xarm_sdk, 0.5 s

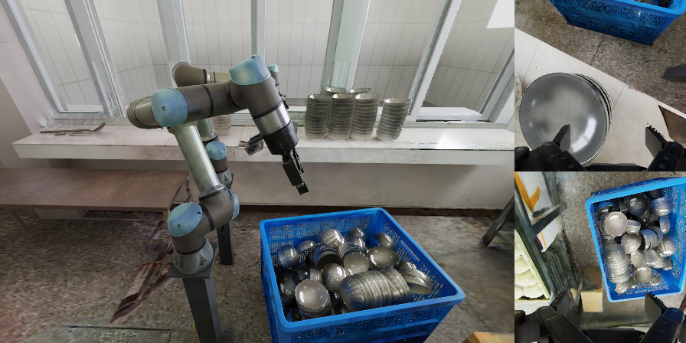R 372 -343 288, 46 -1 -89, 3 100 0, 88. L 347 572 169, 14 5 -99, -88 -45 -15, 87. Camera 269 -833 612, -3 86 -51, 100 3 0
right.set_servo_cartesian([372.4, -343.3, 287.9, 179.7, 27.4, 178.0])
right.set_gripper_position(850)
left.set_servo_cartesian([346.8, 572.2, 168.8, -171.3, -1.2, -63.0])
left.set_gripper_position(849)

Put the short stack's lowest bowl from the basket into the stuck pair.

left.set_servo_cartesian([347.8, 542.3, 244.9, -171.3, -1.2, -63.1])
left.set_gripper_position(848)
